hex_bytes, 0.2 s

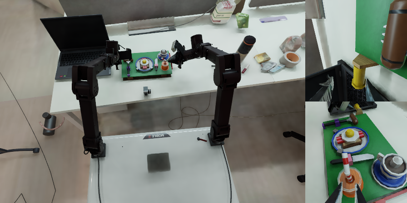R 95 781 689, -84 51 17, 24 8 97, 17. L -244 811 769, -7 65 76, 6 76 -64, 45. Camera 886, -1 89 46, 100 2 0

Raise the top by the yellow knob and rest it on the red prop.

8138137C67718879A4CF58008008008008008007F0
